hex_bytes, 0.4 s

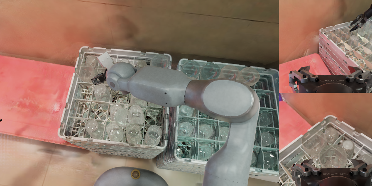R -170 823 428, -36 80 47, 79 0 61, 100. L -560 723 206, 52 59 62, 79 -5 -62, 101. Camera 1667, 0 93 37, 100 0 0

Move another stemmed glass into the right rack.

7D8835A007F88037EF001800800800800800800000
